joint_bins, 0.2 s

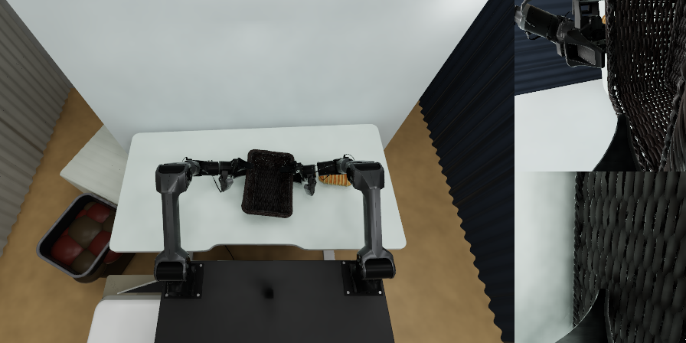R joints 0 154 -88 84 72 116, 414 -71 77, 5 95 -30, -3 31 95, 81. L joints -2 146 -82 -89 72 -116, 425 83 106, 9 -96 -28, 8 28 -96, 59. Camera -145 36 1144, 47 1 -88, -1 -100 -1

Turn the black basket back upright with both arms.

128 128 128 128 128 128 210 128 128 127 129 129 127 153
